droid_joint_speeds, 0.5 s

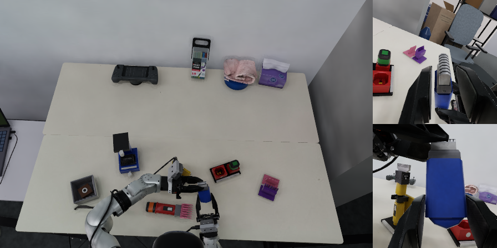R joints -2 -26 42 0 -10 -33 -45, 265 -74 115, 92 19 35, 13 -97 18, 40. L joints -68 48 -66 7 -87 8 -40, 290 -51 177, 3 -100 -6, -91 -5 41, 25. Camera 26 -6 1099, 47 1 -88, 4 -100 1

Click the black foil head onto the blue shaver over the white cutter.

[0.00, 0.00, 0.00, 0.00, 0.00, 0.00, 0.00, 1.00, 0.04, 0.13, 0.03, -0.02, -0.02, -0.02, -0.10, 0.69]
